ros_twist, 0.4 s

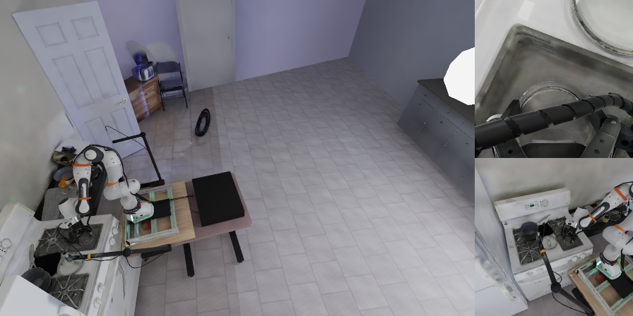R 342 182 10, -11 41 -91, 97 25 0, 86. Camera -526 1364 1767, -19 -69 -70, -96 26 0

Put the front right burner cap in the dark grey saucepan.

twist: {linear: {x: 0.003, y: 0.002, z: 0.044}, angular: {x: -0.02, y: 0.02, z: 0.00}}
gripper: {position: 0.065}
